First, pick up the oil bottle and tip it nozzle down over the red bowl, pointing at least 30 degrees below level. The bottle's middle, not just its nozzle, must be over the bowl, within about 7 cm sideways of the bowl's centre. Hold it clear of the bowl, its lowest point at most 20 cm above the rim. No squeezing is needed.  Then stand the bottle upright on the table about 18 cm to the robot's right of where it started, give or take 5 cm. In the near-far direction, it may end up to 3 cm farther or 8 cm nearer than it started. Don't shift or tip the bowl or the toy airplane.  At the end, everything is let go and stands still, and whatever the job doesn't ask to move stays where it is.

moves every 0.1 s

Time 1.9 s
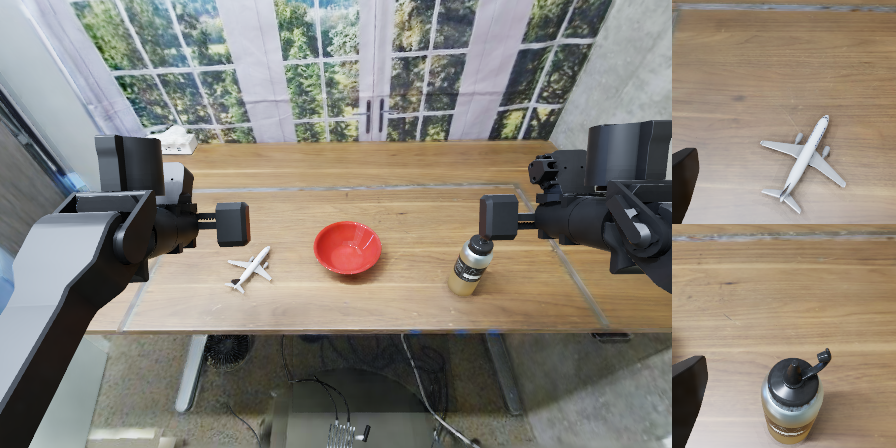C547 R573591344500564577600498501086 L446595340493566574600502507087

R500512499503500500500
R500526497505500500500
R500542496508500501500
R500550494511500501500
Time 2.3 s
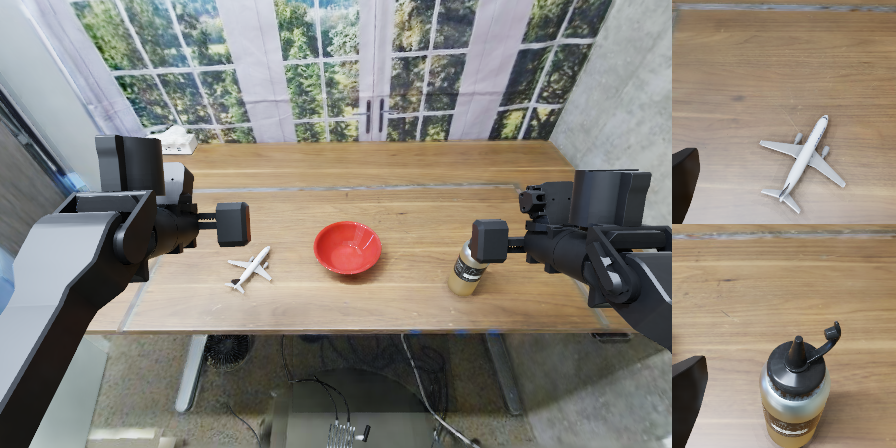C547 R573603343499558581600499502086 L446595340493566575600502507086

R499555493512500501500
R499555493512500501500
R499554494512500501500
R499553493511500501500
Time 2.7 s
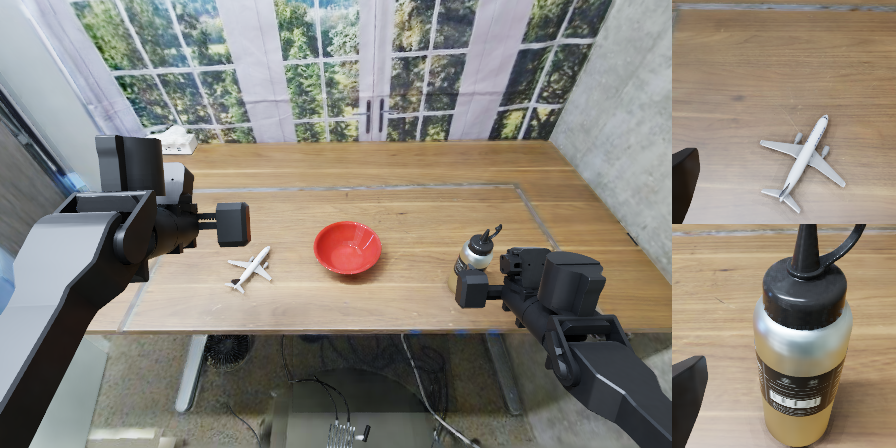C547 R573623340499546589600499502086 L446595340493566574600502507086

R500539495509500501500
R500530496507500501500
R500513498504500501500
R500505499
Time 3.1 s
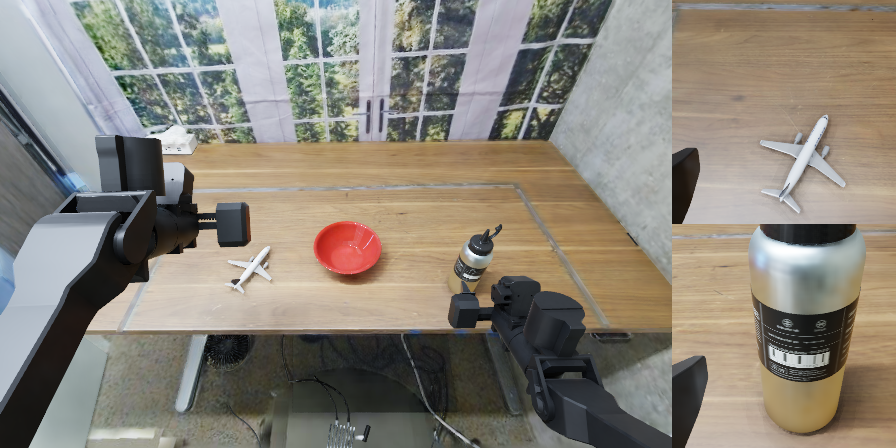C547 R573635338498536593600500502086 L446595340493566574600502507086

hold
hold
hold
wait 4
R500504507502500500500
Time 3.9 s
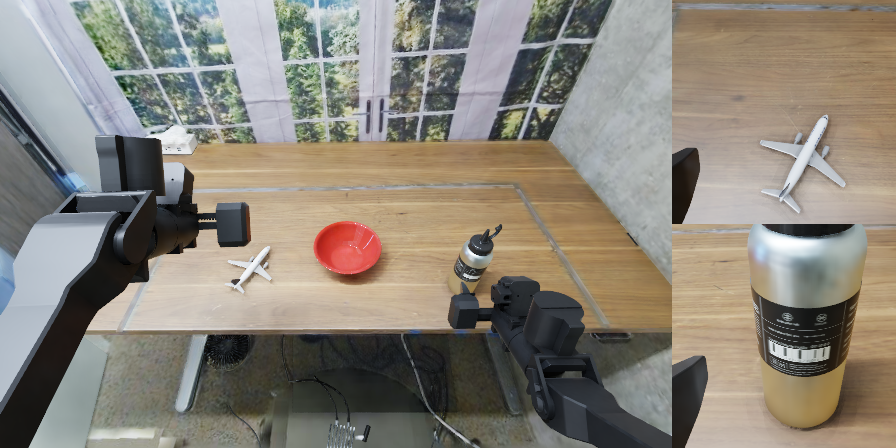C547 R573636339498537593600500502086 L446595340493566574600502507086

R500509515504500500500
R500510526505500500500
R500510534506500500500
R499507534505500500500
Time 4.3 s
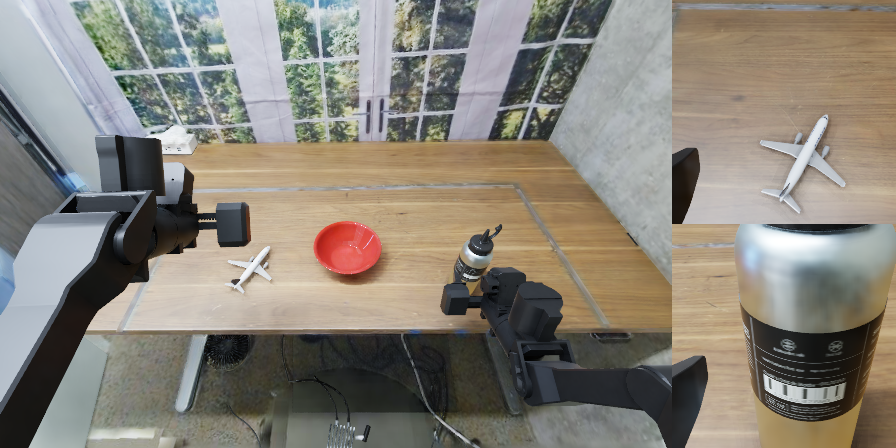C547 R572639349498530595600500502086 L446595340493566574600502507086

R499504529
R500503522
R500501518
R500501509500500499460
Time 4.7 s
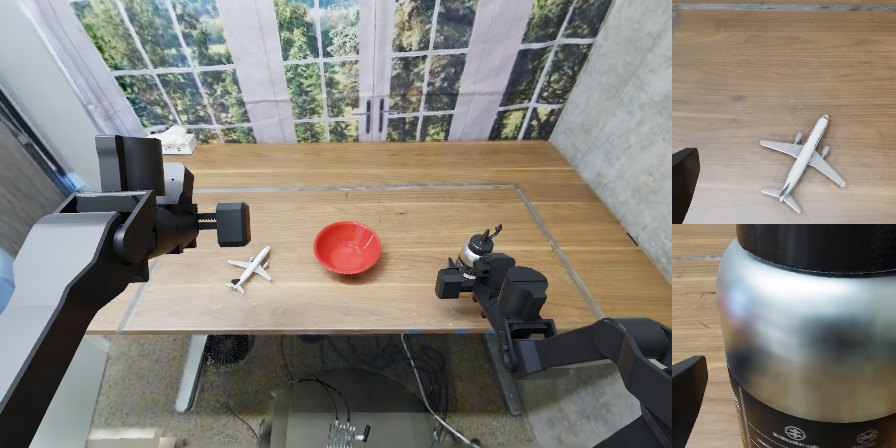C547 R572640358498529596600500502079 L446595340493566574600502507086

R500501503500500500460
R500501500500500500460
R500500500500500500466
R500501500500500500468
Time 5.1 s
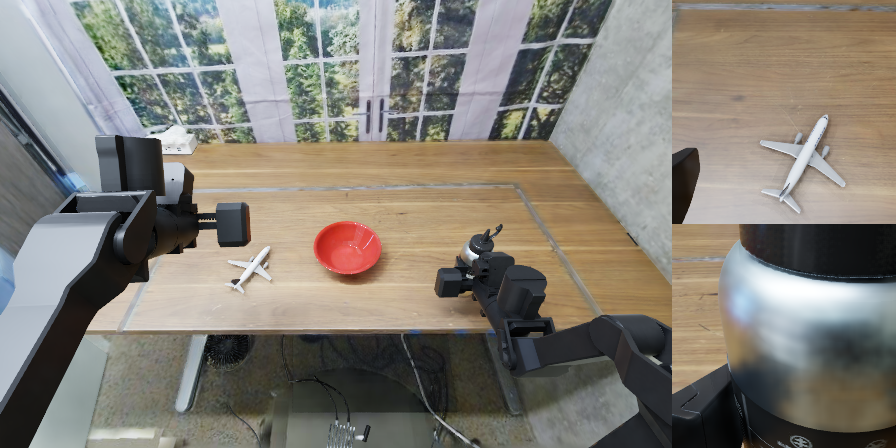C547 R572640358498528596600500502049 L446595340493566574600502507086

R500501500500500500468
R500501500499500500468
R500491500
R500482500
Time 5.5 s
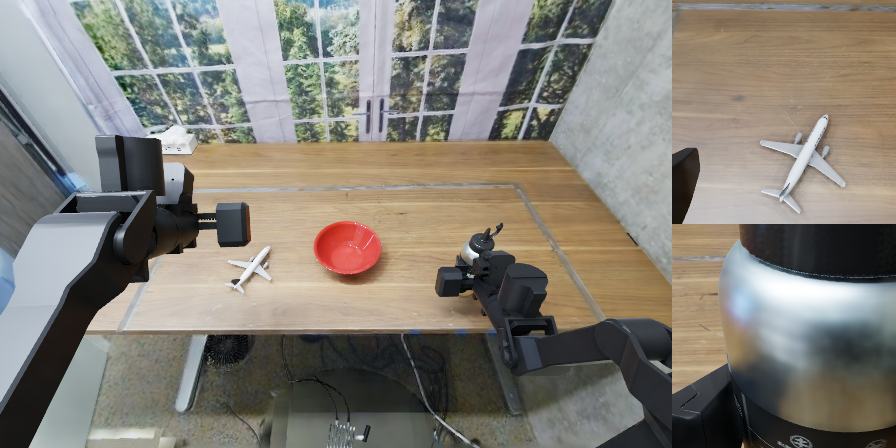C547 R572638358498529596600500502049 L446595340493566574600502507086

R497469501501499500490
R495461502
R492459503500498500490
R489461504500497500490
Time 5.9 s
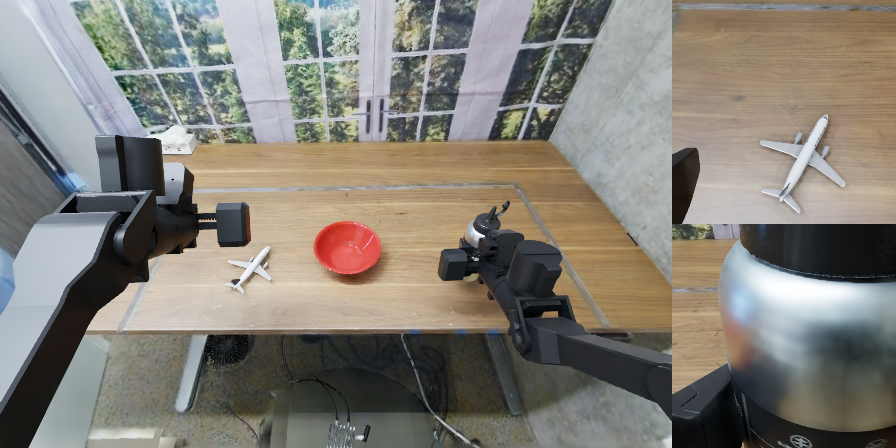C547 R570624359496529596600500504049 L446595340493566574600502507086

R490470503500497500490
R491478503501497500490
R495490501
R498495501
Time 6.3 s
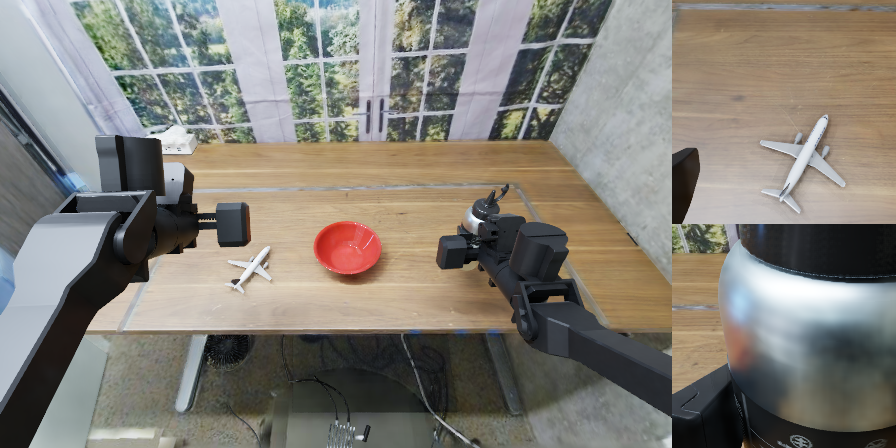C547 R567617360493529596600501507049 L446595340493566574600502507086

hold
hold
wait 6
R487499507501496496490
R474497515502492493490
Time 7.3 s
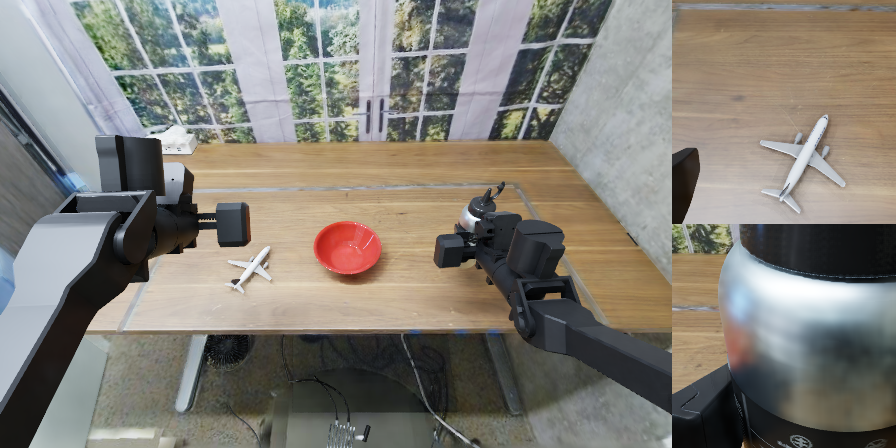C547 R564616362491528596599497511049 L446595340493566574600502507086

R458495524504486486490
R451493529506484480490
R447493530508482473490
R447494530510483468490
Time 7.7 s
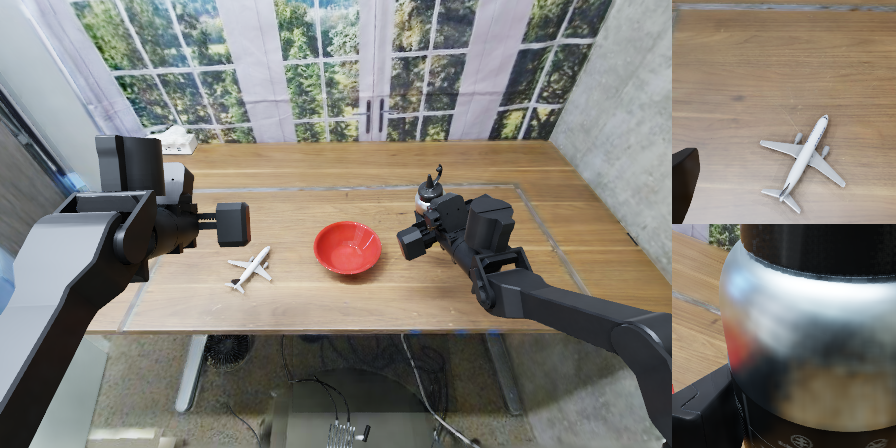C547 R543614373476525594589467531049 L446595340493566574600502507086

R450495526513482462490
R454495524515482458490
R461496519518483454490
R464498516519484452490
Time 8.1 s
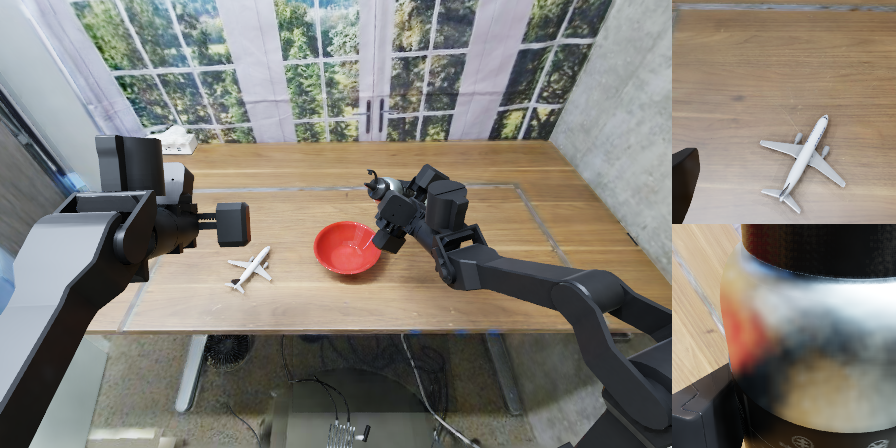C547 R525613381467522592544417535049 L446595340493566574600502507086

R468500510520485450490
R473499507521486449490
R476500503522487449490
R479500502522487450490
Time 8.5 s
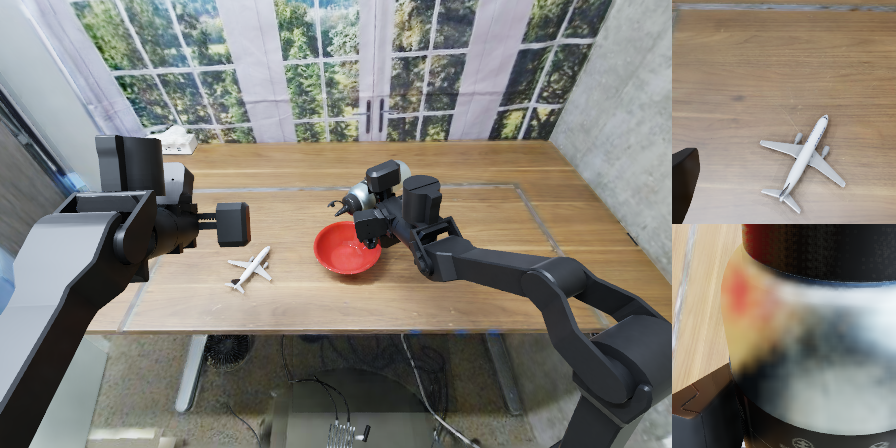C547 R514614383461520590473404509049 L446595340493566574600502507086

R480501498522487451490
R480500496523486451490
R484501495518489461490
R488500495514492472490
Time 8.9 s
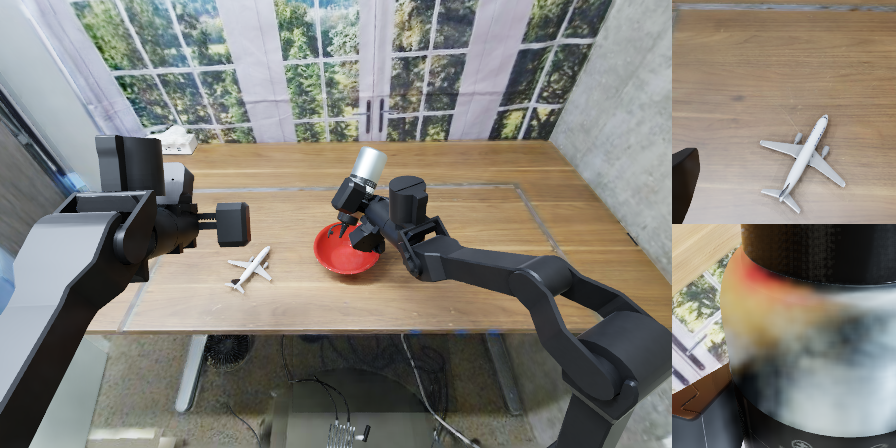C547 R508615382457520588425438477049 L446595340494566574600502507086

R494501497507496487490
R498501499502499496490
hold
hold
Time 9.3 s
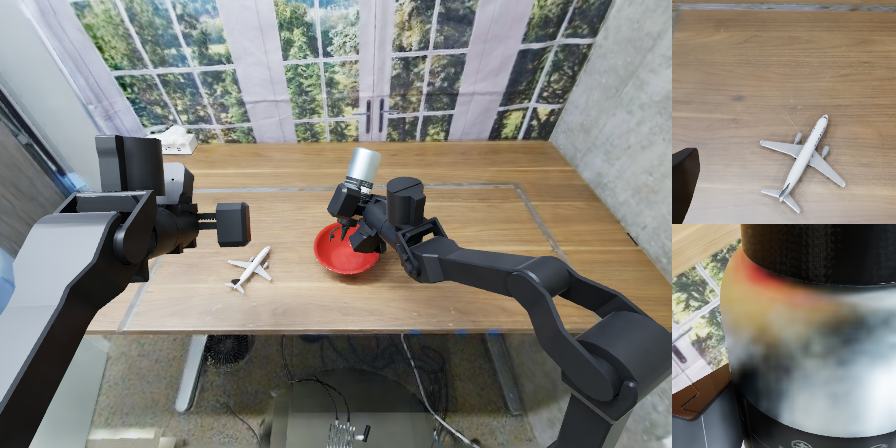C547 R507615381456519588421445473049 L446595340494566574600502507086

hold
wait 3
R505501502495503510490
R509501503489506520490
R517500503483510534490
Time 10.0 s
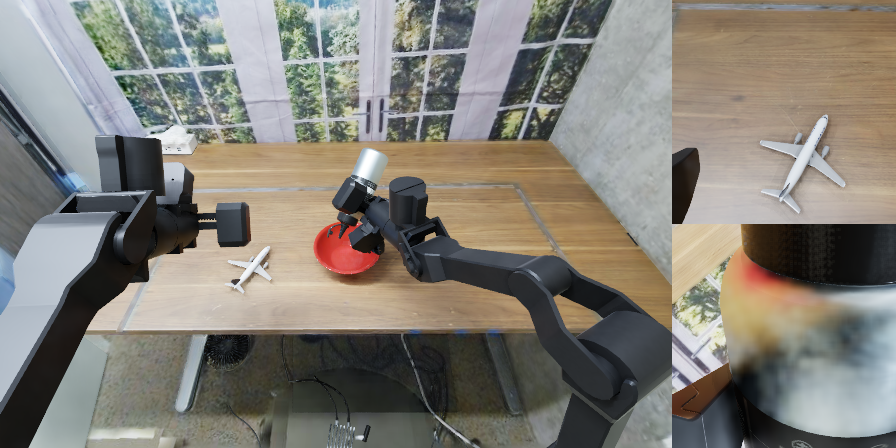C547 R510616382458520588432429484049 L446595340494566574600502507086

R523499503480513542490
R530500501479515546490
R532500498480515546490
R538501495482516546490
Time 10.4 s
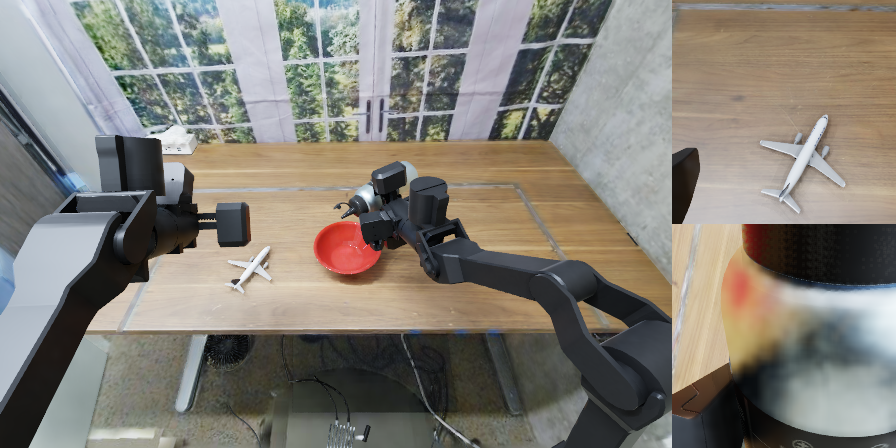C547 R521615382465521591487402518049 L446595340494566574600502507086

R541501493483516545490
R546501490485517543490
R549500488486518542490
R553503485488518539490
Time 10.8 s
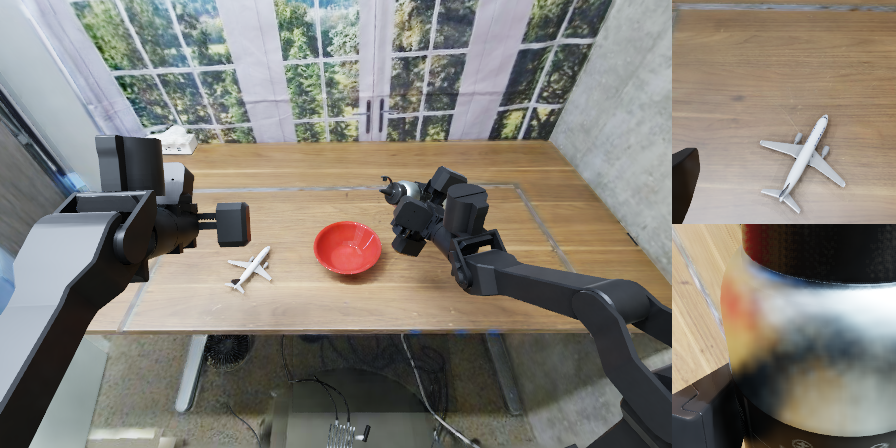C547 R540614379476523594550419532049 L446595340494566574600502507086

R555504484490519537490
R557505482493519534490
R559504482495520531490
R560505481497520528490
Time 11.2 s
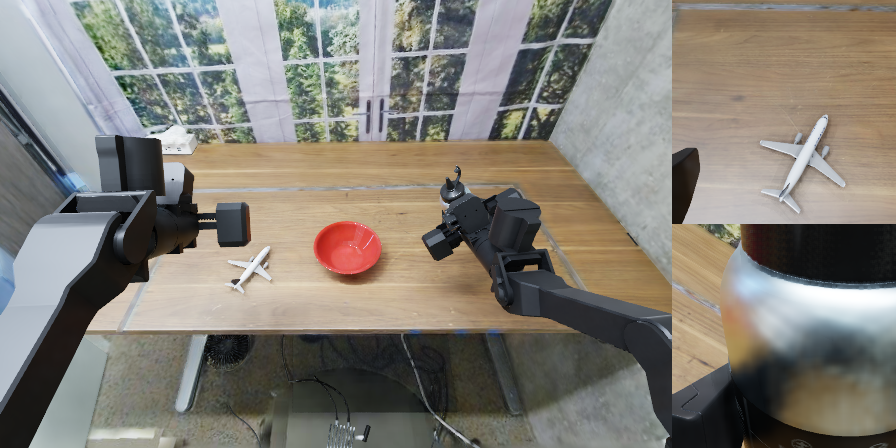C547 R564615372493524597587454518049 L446595340494566574600502507086

R560506480498520525490
R559509479499520522490
R561508479500520520490
R560512478500520517490
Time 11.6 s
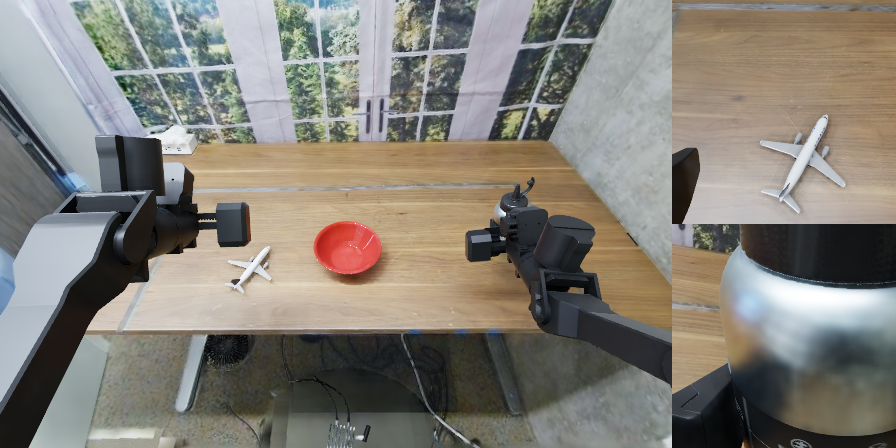C547 R589618364513526596598483491049 L446595340494566574600502507086

R560514478501520515490
R557521479501519512490
R557523480502518509490
R545533483501514506490
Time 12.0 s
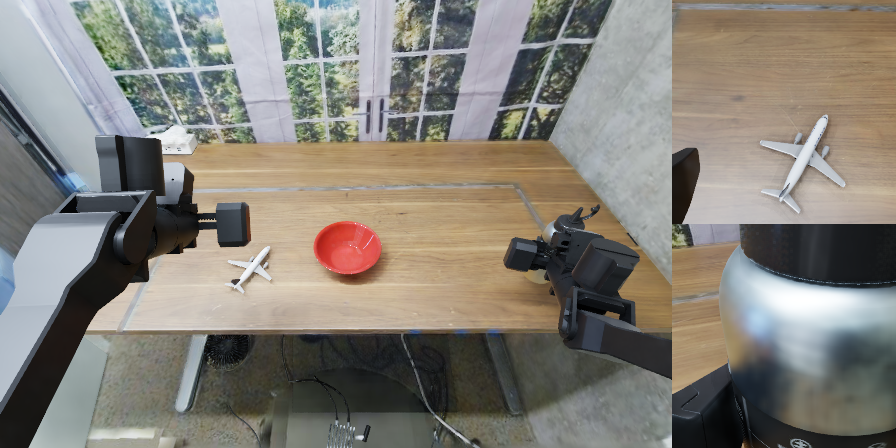C547 R613626356533528590594498466049 L446595340494566574600502507086

R533539487501510504490
R517532493500505502490
R507522497
R500514500
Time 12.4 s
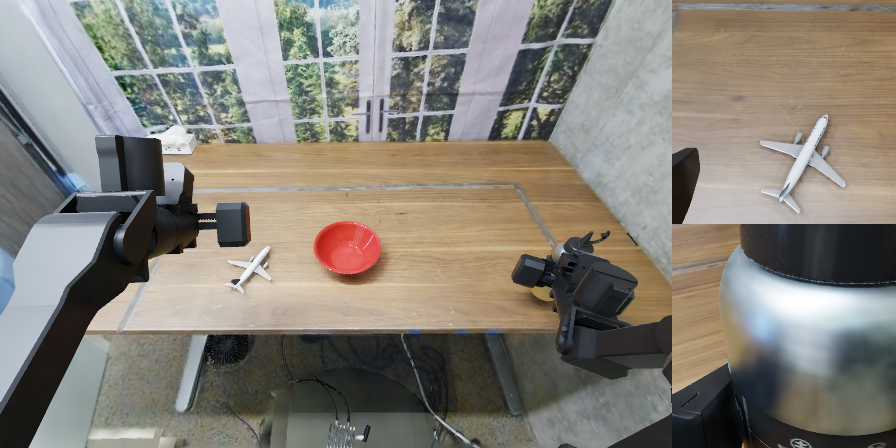C547 R620638353539529587591500459049 L446595340494566574600502507086

R500512500
R500507500
R500503499
hold
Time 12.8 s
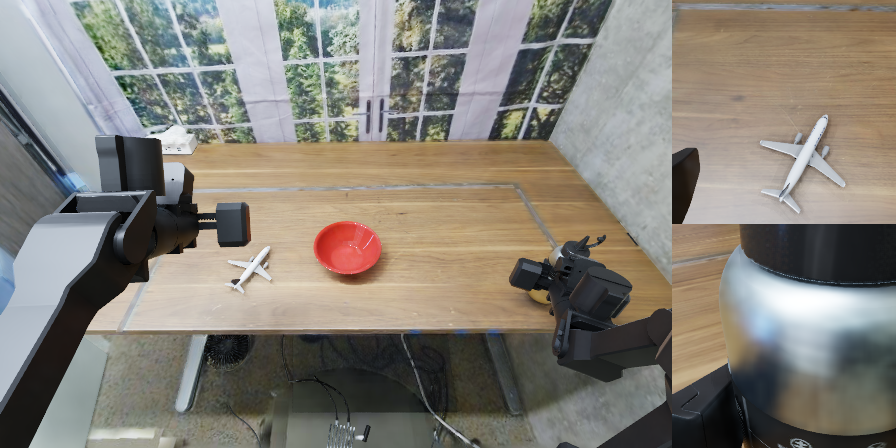C547 R620640353539529588591501459049 L446595340494566574600502507086

hold
hold
R500500500500500500537
R500500500500500500537
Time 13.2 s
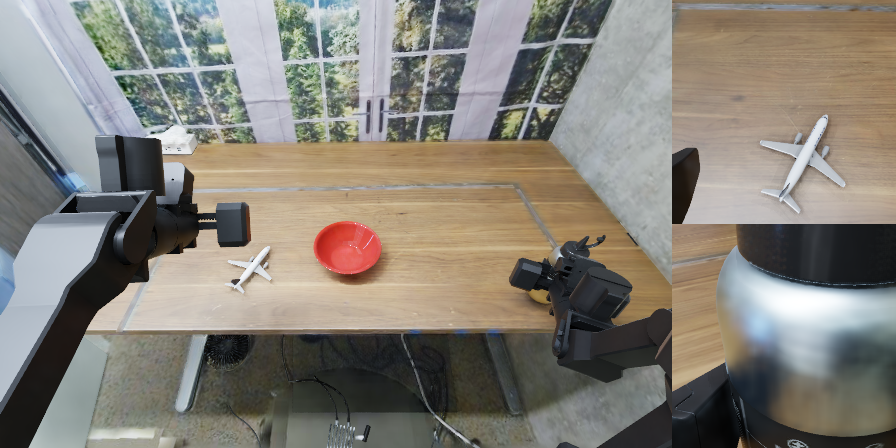C547 R620640353539529588591501459063 L446595340494566574600502507086

R499500500500500500533
R500500500500500500512
hold
hold
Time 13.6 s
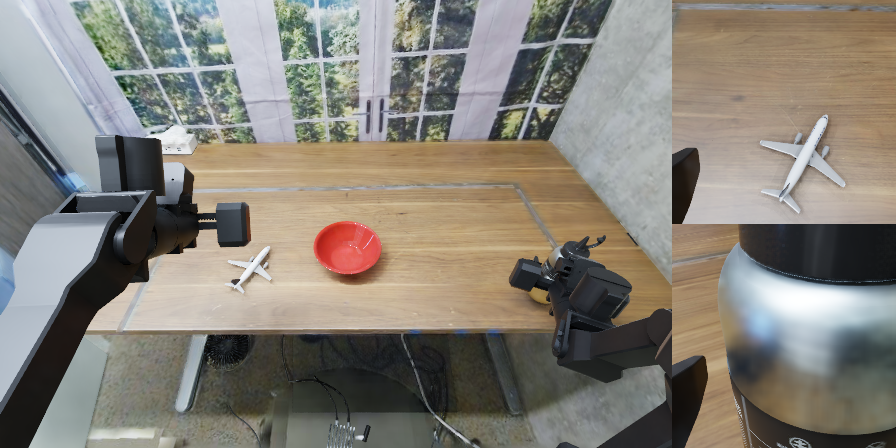C547 R619640353539529588591501459086 L446595340494566574600502507086

hold
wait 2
R497499493
R493498485
R489498474499500500500
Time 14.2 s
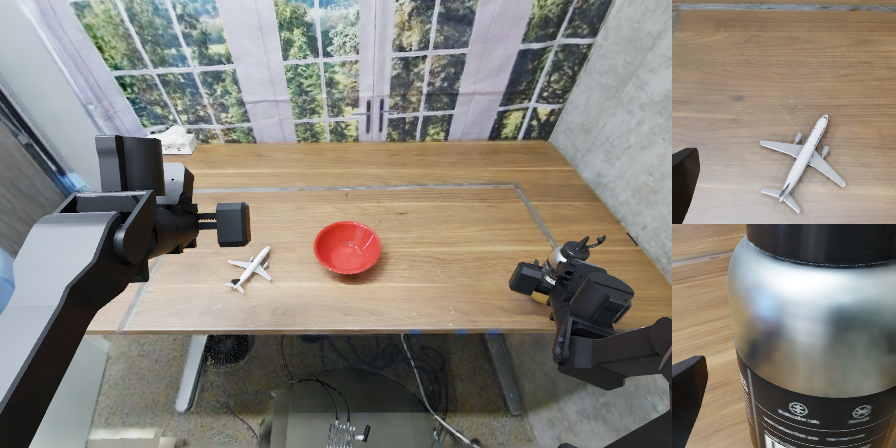C547 R618639349539529588591501459086 L446595340494566574600502507086

R486496469498500501500
R485493468496500502500
R486492468495500502500
R489492476495500502500
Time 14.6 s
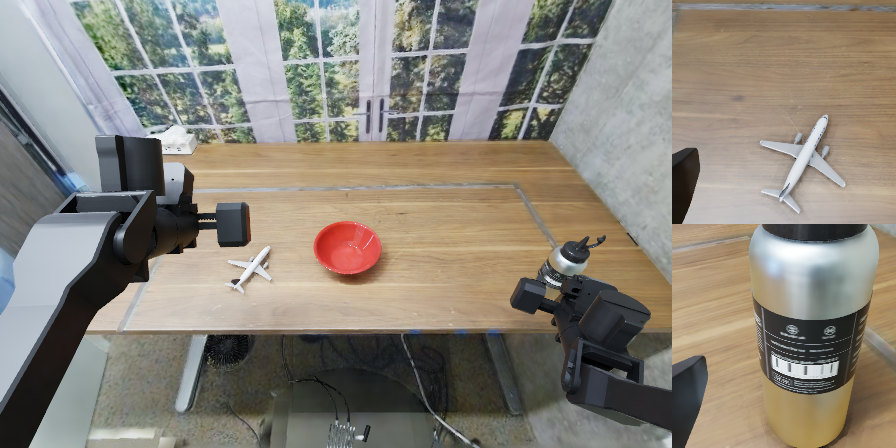C547 R612636337538534586591501459086 L446595340494566574600502507086

R492493483496500501500
R496495492
R500498497
hold
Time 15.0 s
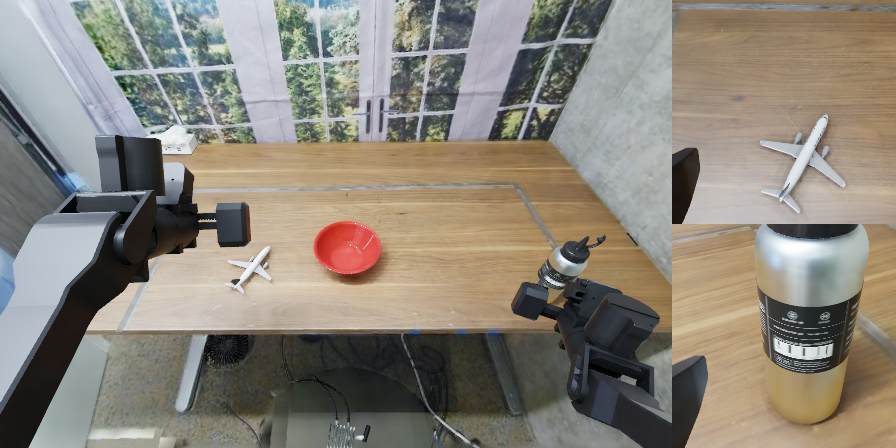C547 R611634334538536585591500460086 L446595340494566574600502507086

hold
hold
hold
hold
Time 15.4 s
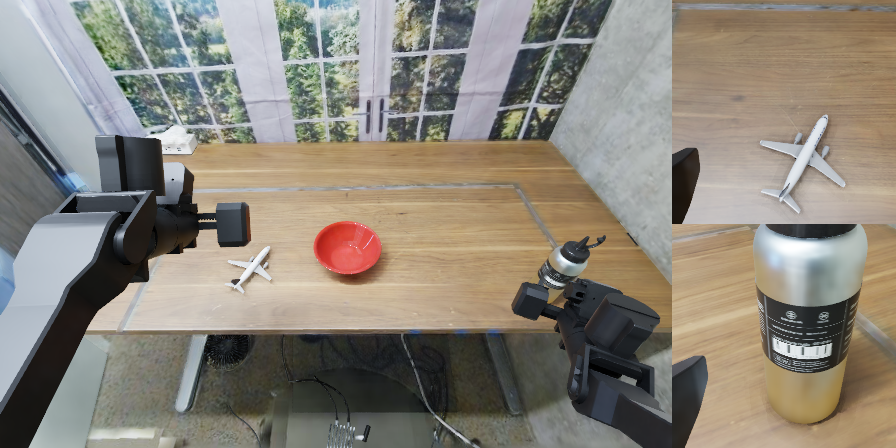C547 R611634334538536585591500459086 L446595340494566574600502507086

hold
hold
hold
hold
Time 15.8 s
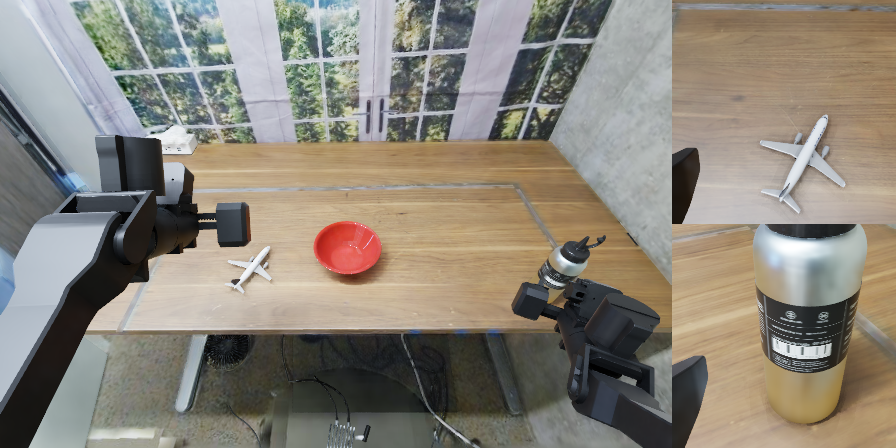C547 R611634334538536585591500459086 L446595340494566574600502507086

hold
hold
hold
hold
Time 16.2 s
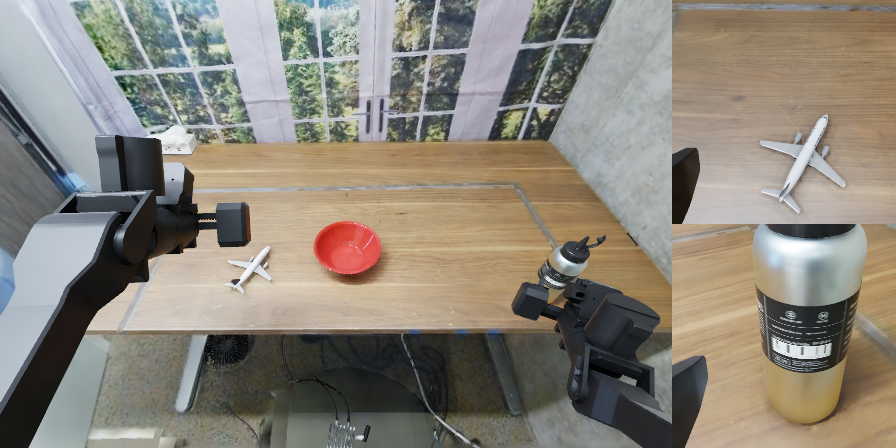C547 R611634334538536585591500459086 L446595340494566574600502507086

done
